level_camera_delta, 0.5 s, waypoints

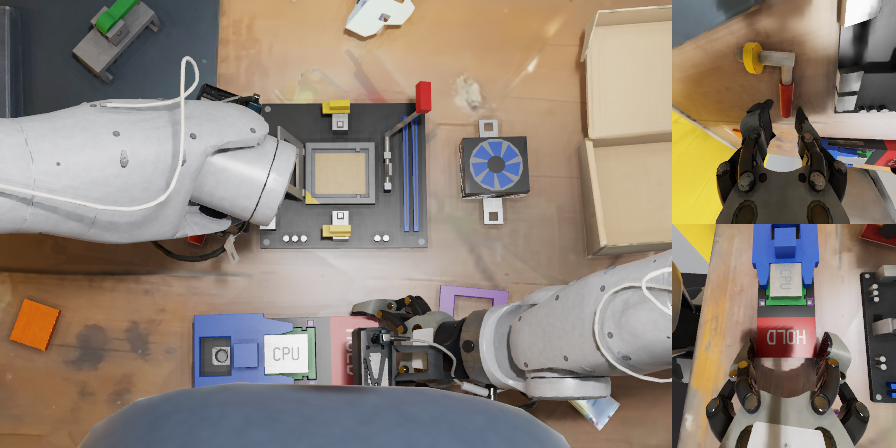R 30 1017 21, -77 64 -2, -3 0 100, 87. L -150 1000 168, -24 97 -1, 93 23 -29, 28. Camera 1036, 0 99 16, 100 0 0

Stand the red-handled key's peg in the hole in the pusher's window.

R500500500500500500460 L498520500500500500472
